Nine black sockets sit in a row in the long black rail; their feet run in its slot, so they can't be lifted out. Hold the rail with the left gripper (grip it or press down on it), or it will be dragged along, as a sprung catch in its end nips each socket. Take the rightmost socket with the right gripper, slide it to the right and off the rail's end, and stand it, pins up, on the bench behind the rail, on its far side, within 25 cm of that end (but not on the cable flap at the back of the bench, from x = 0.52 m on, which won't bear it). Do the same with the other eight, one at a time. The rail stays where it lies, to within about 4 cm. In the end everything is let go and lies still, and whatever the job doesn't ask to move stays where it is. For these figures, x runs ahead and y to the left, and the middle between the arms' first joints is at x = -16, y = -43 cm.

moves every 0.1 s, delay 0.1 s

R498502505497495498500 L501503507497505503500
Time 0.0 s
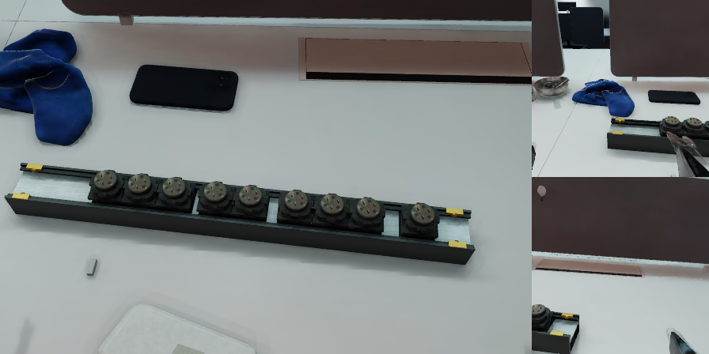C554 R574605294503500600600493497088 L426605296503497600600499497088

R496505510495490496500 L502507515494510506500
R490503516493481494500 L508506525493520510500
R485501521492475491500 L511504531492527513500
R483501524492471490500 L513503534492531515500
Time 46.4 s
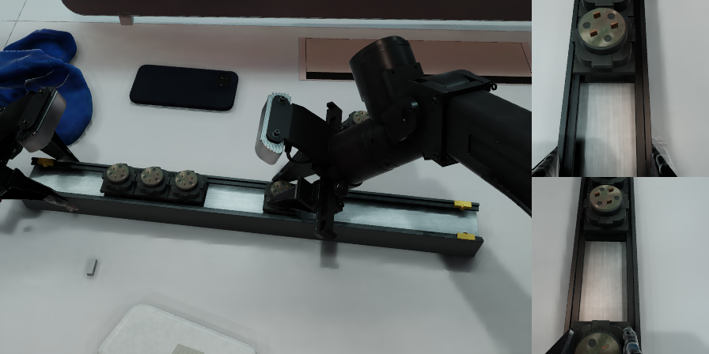C554 R507633342429570509513500599032 L440640350569572490487499401054

R566503484
R566502484
R564502483 L500503500
R563502482 L500506500
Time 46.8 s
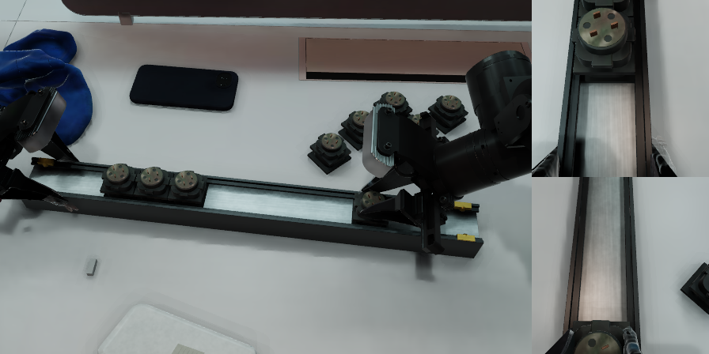C554 R533633339430570510514500599032 L440640350569571490487499401054

R555502483 L500506501
R548502484 L500506501
R542501485 L500504501
R540501487 L500502501
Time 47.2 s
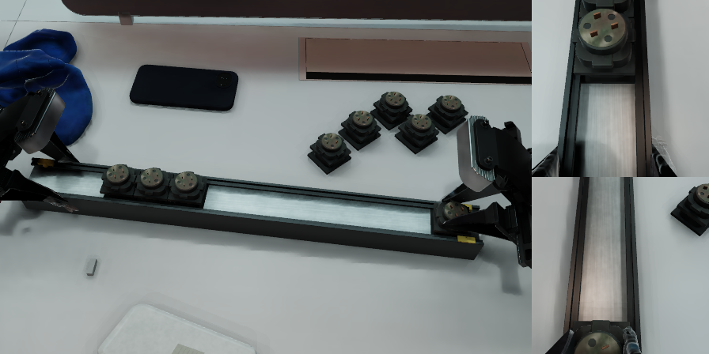C554 R554633335429570510513498599032 L440640349570571490487499401054

R547503487 L498501502
R555503490499501497490 L492500503500498502490
R539493509498510497490 L490500503500498502490
R516483528499517500490 L492501502
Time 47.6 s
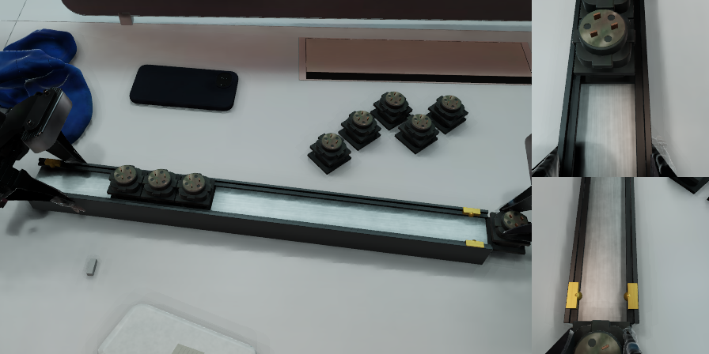C554 R572632333430571512515499599032 L442640349570570489486498401054

R480483542499525502490 L496501502
R458489546499531503490 L496501502
R444492550499533503490 L496500502
R446493552500535502490 L497500502
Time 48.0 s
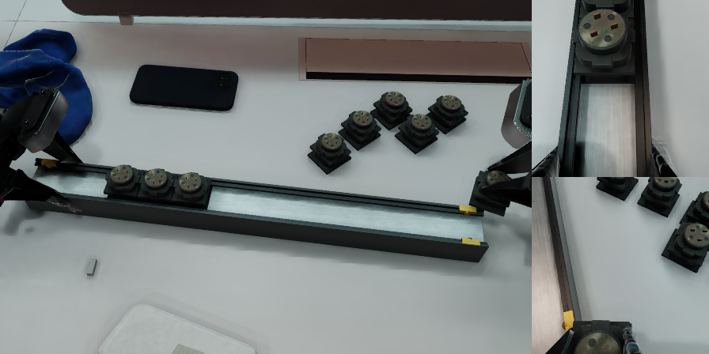C554 R563629347437572531544500590032 L441640349570570489487498401054

R451500549500534502490 L497501502
R454505547500533502490 L498501502
R469518534500522502490 L498501501
R484529521499512501490
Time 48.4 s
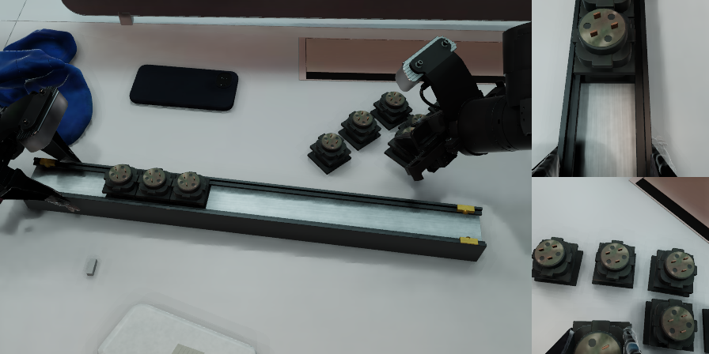C554 R543631364453571551573500568032 L441640349570571489487498401054

R498525511500506500490
R501517505501503500490
R500506503
R499502503
